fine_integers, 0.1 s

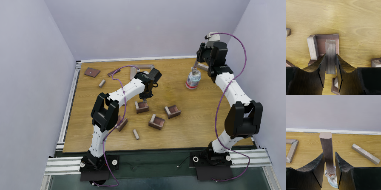R 521 -280 301, 97 9 -22, 9 -100 -3, 18. L 364 43 99, 45 10 -89, 15 -99 -4, 17. Camera -171 49 970, 53 0 -85, -4 -100 -2
52087,-27955,30141,-23921,-730,-19064,1800,36379,4277,9853,-29752,-2069,-7159,1673

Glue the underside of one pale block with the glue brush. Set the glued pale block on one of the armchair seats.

51573,-29771,31592,-23970,-305,-19934,0,37909,3696,9582,-29605,-2602,-8186,0
